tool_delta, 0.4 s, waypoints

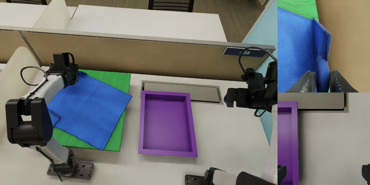R 400 543 328, 4 89 46, 100 0 -8, 81. L -333 694 586, -13 67 73, 23 -70 68, 13. Camera 858, 2 84 55, 100 -3 0

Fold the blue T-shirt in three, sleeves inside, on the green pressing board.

R500500500500500500501 L505497452500496506519
